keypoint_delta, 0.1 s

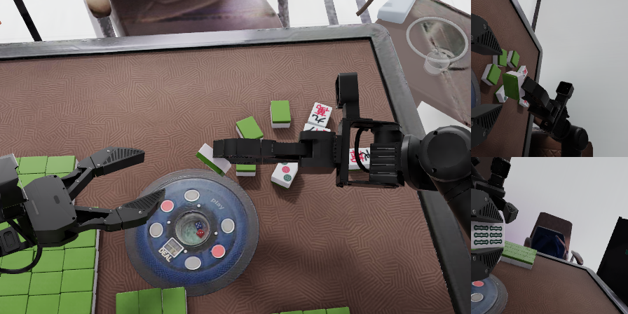R -21 617 355, -99 8 7, 10 94 32, 35. L -126 597 302, 84 24 50, 50 3 -86, 67. Camera 752, 0 87 49, 100 0 0

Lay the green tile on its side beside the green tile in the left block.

R506502497505515526495451497 L523507493505475511492477513
